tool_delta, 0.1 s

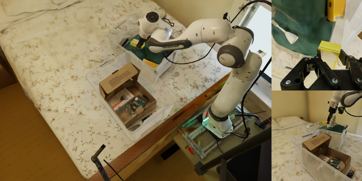R 36 992 966, -15 93 34, -50 23 -83, 47. Camera 1262, 0 86 51, 100 0 0

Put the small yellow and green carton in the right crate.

R472442545507498514459
